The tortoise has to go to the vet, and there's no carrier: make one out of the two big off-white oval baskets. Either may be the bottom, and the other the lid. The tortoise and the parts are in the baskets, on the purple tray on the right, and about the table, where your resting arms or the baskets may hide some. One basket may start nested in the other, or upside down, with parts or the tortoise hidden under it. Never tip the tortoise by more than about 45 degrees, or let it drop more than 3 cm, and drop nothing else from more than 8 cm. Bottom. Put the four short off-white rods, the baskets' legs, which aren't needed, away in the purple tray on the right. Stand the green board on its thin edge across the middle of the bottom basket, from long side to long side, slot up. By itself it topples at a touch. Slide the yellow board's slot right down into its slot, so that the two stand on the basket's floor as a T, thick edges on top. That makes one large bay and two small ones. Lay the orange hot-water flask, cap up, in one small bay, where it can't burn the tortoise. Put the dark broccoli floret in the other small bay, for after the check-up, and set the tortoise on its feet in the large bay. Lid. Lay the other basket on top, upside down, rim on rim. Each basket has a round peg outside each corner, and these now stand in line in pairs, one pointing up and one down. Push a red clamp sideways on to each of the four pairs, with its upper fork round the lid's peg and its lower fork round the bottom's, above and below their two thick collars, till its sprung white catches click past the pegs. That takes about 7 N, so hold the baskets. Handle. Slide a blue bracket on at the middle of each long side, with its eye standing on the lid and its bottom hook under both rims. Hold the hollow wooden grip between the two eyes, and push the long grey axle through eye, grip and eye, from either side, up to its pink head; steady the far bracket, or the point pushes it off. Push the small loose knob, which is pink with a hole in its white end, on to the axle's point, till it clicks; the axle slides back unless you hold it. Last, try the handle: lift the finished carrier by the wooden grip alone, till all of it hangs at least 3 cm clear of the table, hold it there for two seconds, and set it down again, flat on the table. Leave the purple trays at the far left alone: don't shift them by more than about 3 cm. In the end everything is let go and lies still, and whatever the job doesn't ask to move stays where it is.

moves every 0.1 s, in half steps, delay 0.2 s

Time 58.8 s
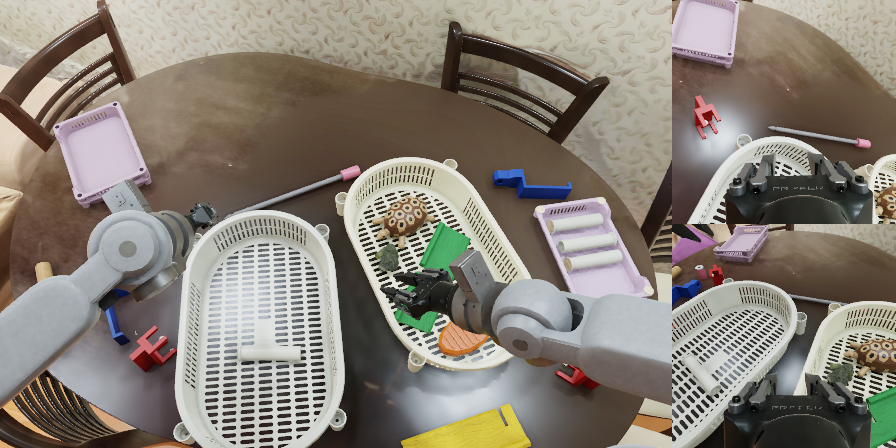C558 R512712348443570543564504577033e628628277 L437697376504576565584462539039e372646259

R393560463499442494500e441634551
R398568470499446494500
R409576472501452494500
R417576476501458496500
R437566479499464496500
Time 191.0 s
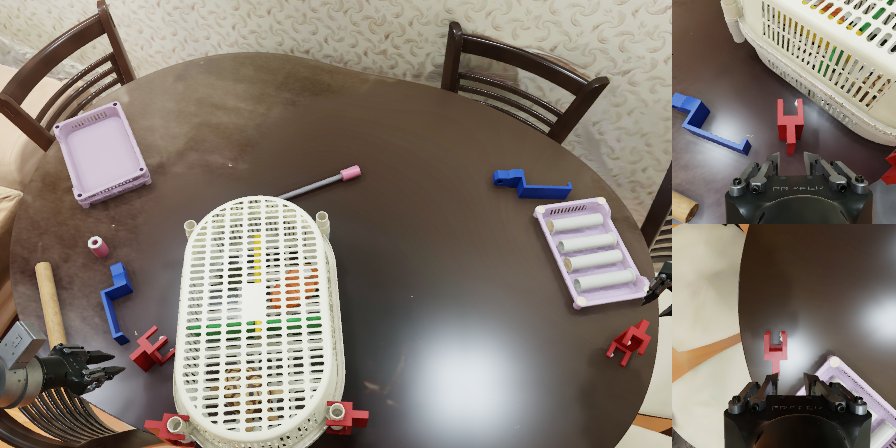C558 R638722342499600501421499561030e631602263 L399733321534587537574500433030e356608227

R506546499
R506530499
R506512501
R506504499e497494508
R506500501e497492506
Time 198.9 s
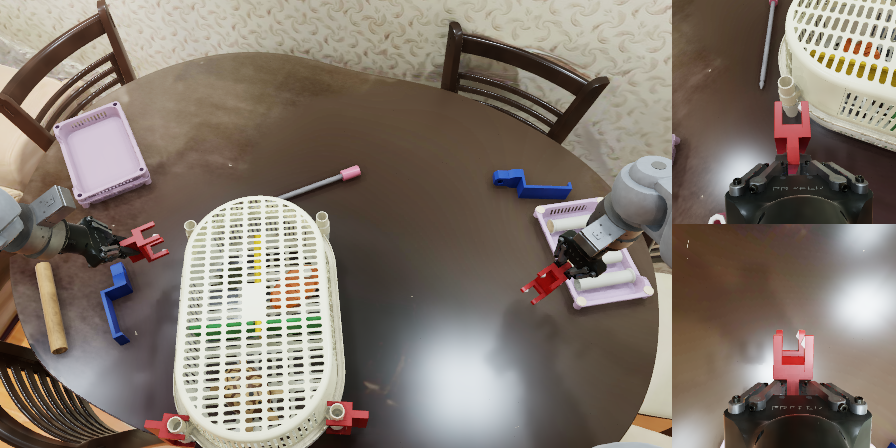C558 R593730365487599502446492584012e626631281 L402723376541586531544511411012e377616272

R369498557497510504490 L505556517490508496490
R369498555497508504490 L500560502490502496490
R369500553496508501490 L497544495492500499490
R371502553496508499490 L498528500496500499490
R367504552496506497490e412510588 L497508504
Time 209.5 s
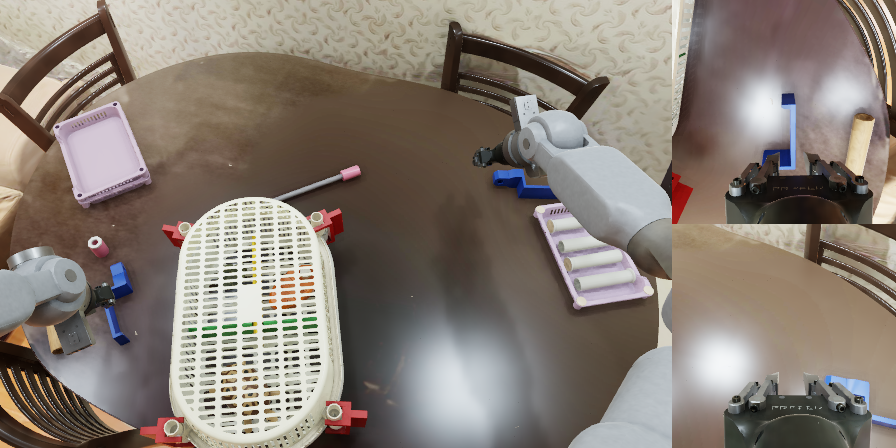C558 R580732433491585553599502513030e605640310 L383737348485594531410500457030e377596269

R579520487497520495500e509484497 L492500499
R563510490499512494500 L494500499
R544504493499508496500 L494500501
R533502496 L496500501
R527502496 L496500501
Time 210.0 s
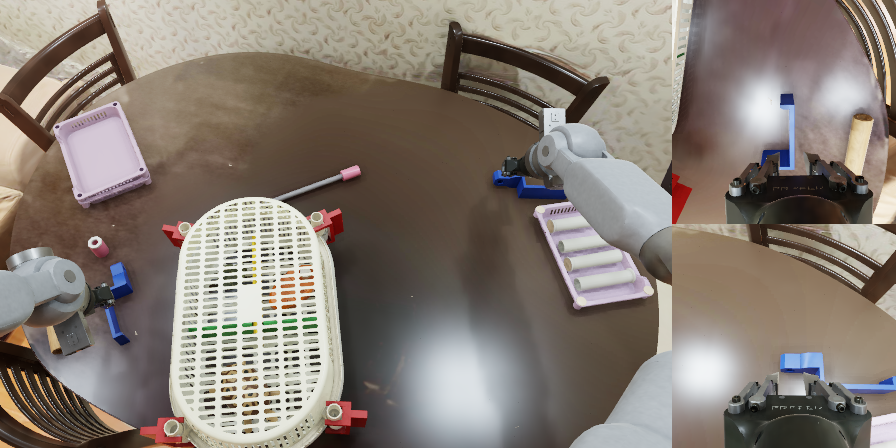C558 R592736431499586551600502499030e607640309 L382738348485594531410500457030e377596269

R523502496 L496500501
R521502495 L496500501
R521502495
R521502495
R521502495
R519502497
R514502498
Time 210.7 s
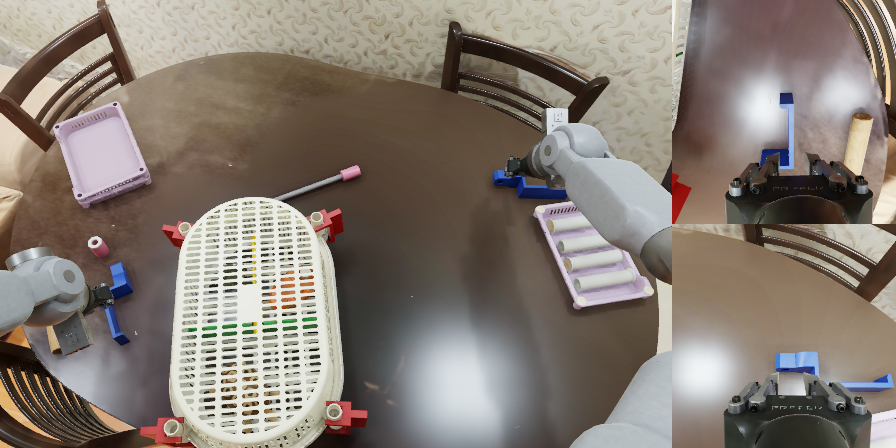C558 R594736430500586551600501498030e607640309 L382737348485594531410500457030e377596269

R508502499
R506500499
R504500499
R504502499
R504502499
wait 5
R502500500500500500540 L497518504
R502500500500500500540 L494534509
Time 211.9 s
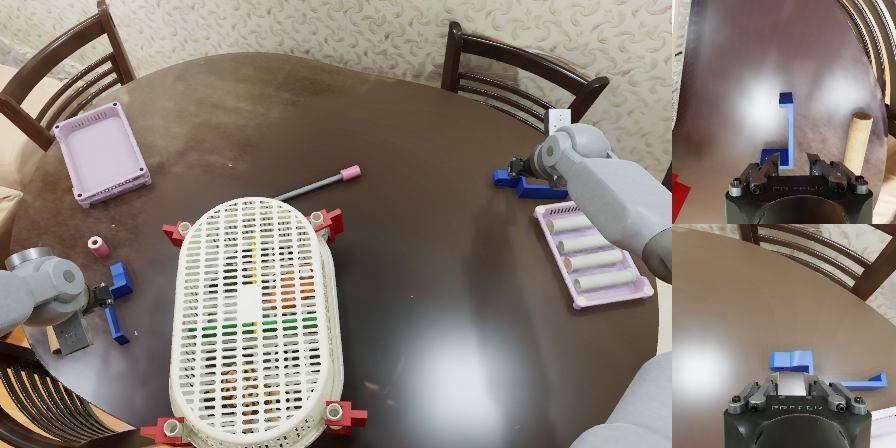C558 R596736430501586551600500497030e607640309 L382737348485594531410500456030e377597269

R503516509500500500540 L493554517
R501532518500500498523 L491564527
R499554528500500498511e451514540 L490556523
R498566536e430524551 L491540519
R509552532 L495524517
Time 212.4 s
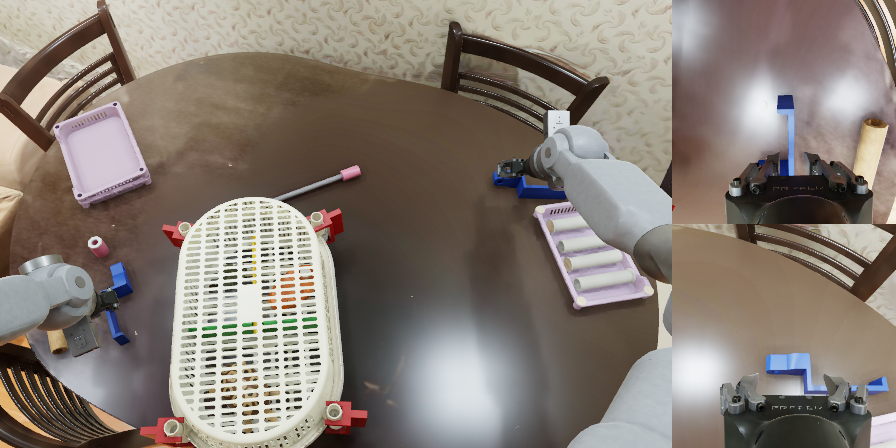C558 R596743433500586551600501498081e602643312 L380751351485594530410499456030e379606274

R510536526 L500520512
R508528515 L501510508
R504524513 L504502503
R501514506 L506498503
R500506502 L506498503
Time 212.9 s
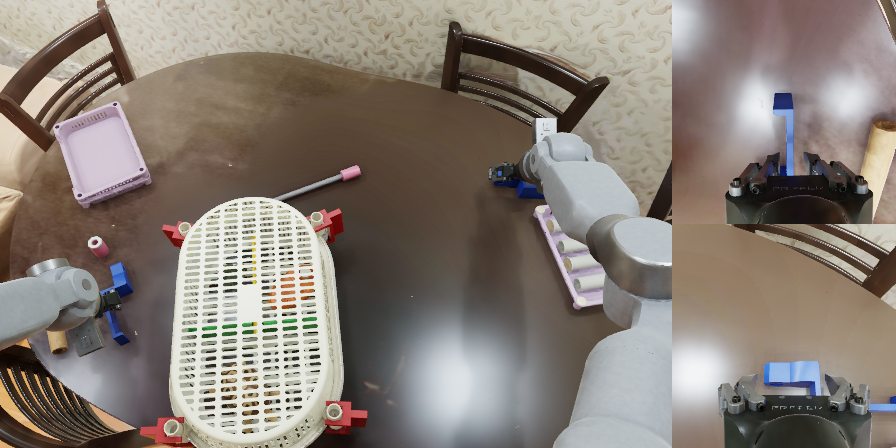C558 R597752439501586551600500498081e590647320 L378755353484594531410499456030e380610277

L506498503
L506498503
R496500501 L506498503
R496500501 L506498503
L504500501
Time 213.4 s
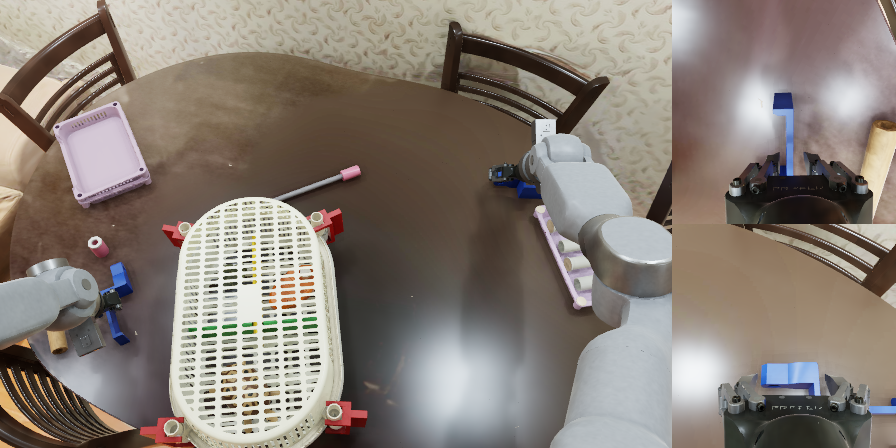C558 R597753439502586551600500497081e587649321 L378755354484594531410499456030e380610277

hold
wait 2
R500500500500500500460 L502500500500500500471
R500500500500500500460 L502500500500500500471
R500500500500500500460 L500500500500500500482
R500500500500500500460 L500500500500500500494
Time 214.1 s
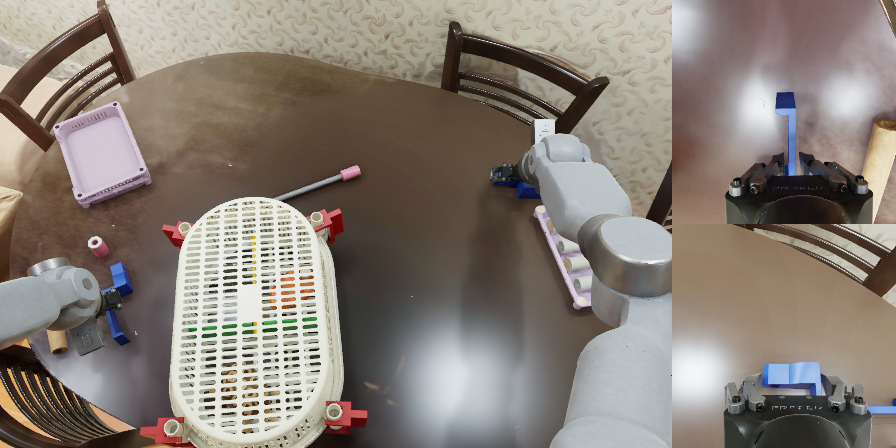C558 R597753439502586551600500498065e587649321 L379755354484594531410500456007e380610277

R500500500500500500460 L500500500500500500494
R500500500500500500460 L500500500500500500494
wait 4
R500484500 L500484500
R500470500 L500468500
R500442502502498500490 L498448502
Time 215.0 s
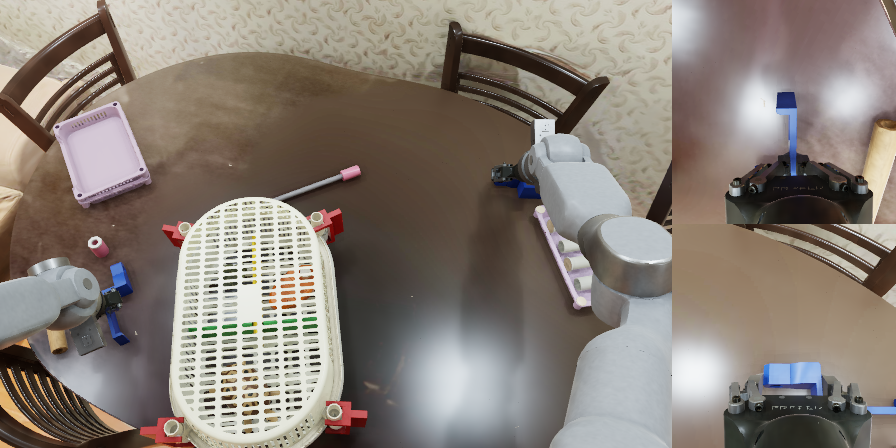C558 R597753439502586551600499498065e588648320 L379755354485594531410500456007e380610276

R498424502502494498490 L498440498
R492442501508478491490 L505454483500494500494
R487470496513466486490 L512472466502488500494
R483496483514452478490 L528488432502476498494
R485496483519442473490 L540492407502466498494
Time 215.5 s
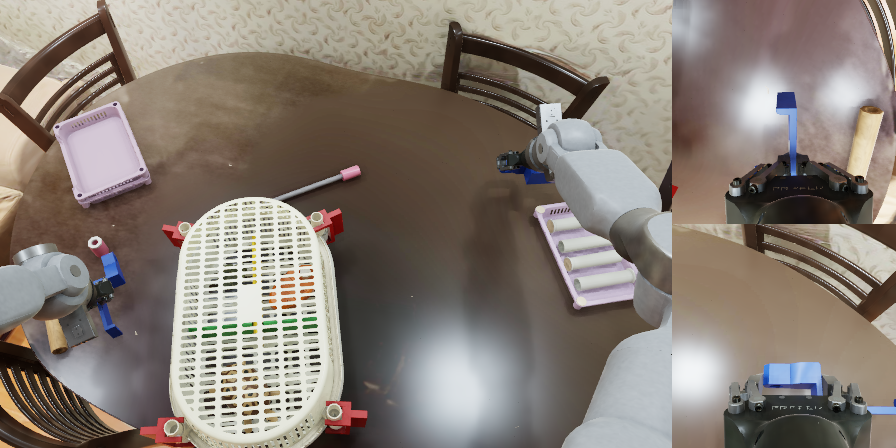C558 R596740439500583555599492511065e599640316 L380743351483593531412500452007e377602271

R483498481517440472490 L554494387498460498494e468504460
R485498479513440472490 L561492383499454496494e470512462
R485498483511440469490 L554496400497458495494
R489496484511440469490 L545500416495466495494
R489496484508442467490 L527498450496478497494
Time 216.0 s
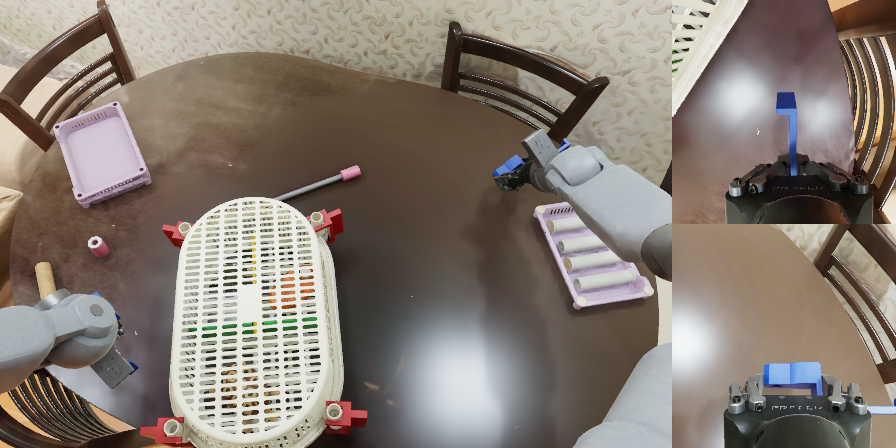C558 R592740436488576564572463558065e606636311 L390740326472593523437500423007e372601264

R492496485506444465490 L516500466496488499494
R486494485504444462490 L506498487500494500494
R489496484503446458490 L505500495e493508493
R482494487500448455490
R478494486498452453490
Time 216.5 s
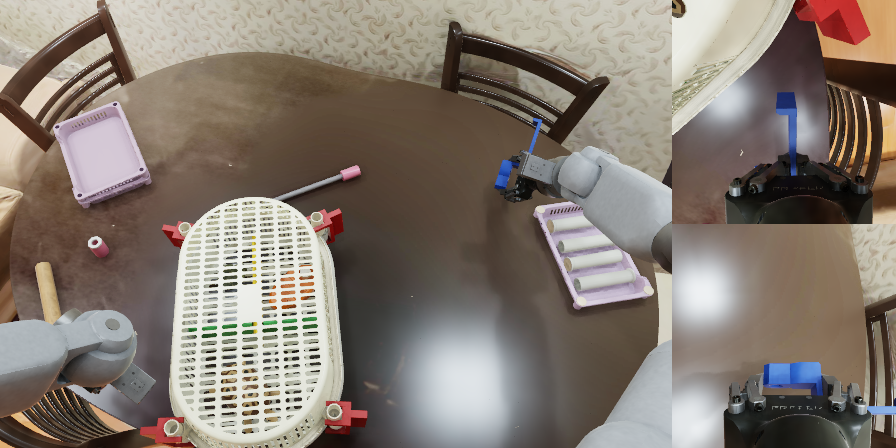C558 R589739432481578559516443581065e606631312 L393740318471594518446500416007e371602263

R478492488497456449490e490478512
R478496484495460446490e485480516
R472492487495466444490
R474494487494470440490
R472494487492476438490
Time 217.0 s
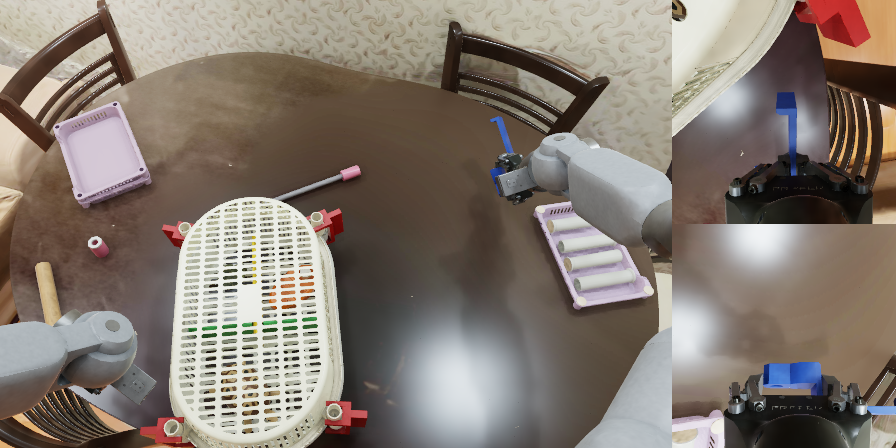C558 R587739428499586552462452579065e602625316 L394740318471594518446500416007e370603263

R476496486491480434490
R474496485491486432490
R478496486493492432490e394518553
R480496488495496436490e382536547
R486502487494502438490
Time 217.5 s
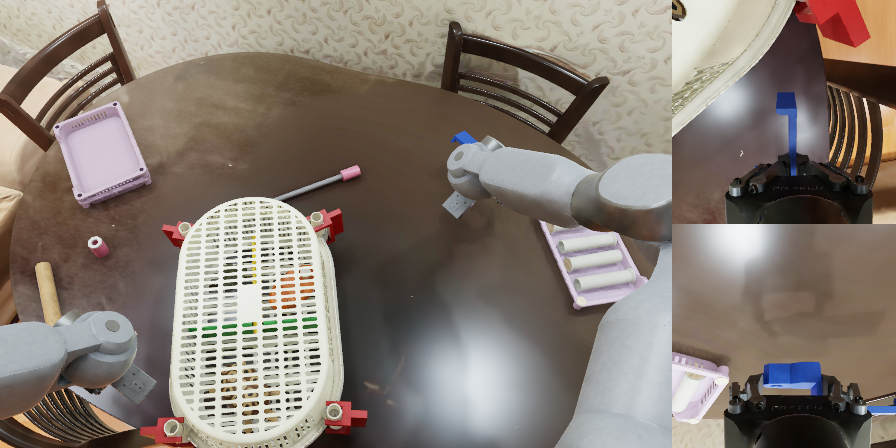C558 R582737424546574548430497571065e581623328 L394740318471594518446500416007e370603263

R491498494497502447490
R492496499499502457490
R502496498499502471490
R500498500499502484490 Le495508493
R504496501501502492490 Le495508493
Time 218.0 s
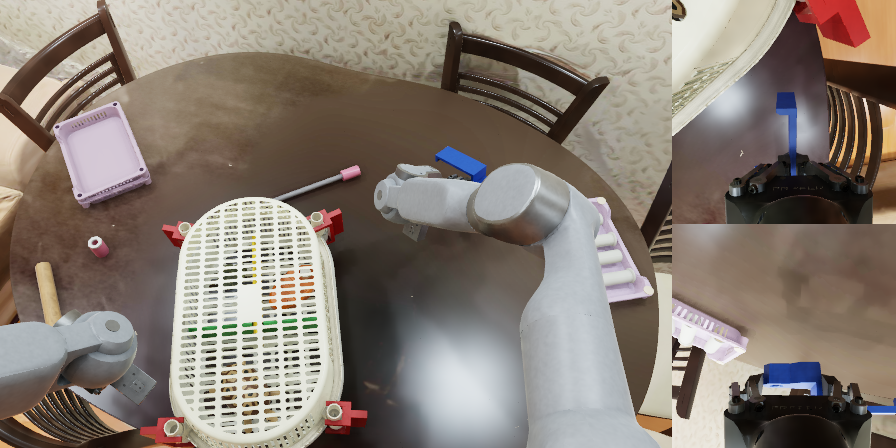C558 R579738421574551545437529572065e557633335 L394740318471594518446500416007e370603262

R504496503
R504498501
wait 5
R500512500 L500512500
R498526500 L500526500
R494546497 L498544502
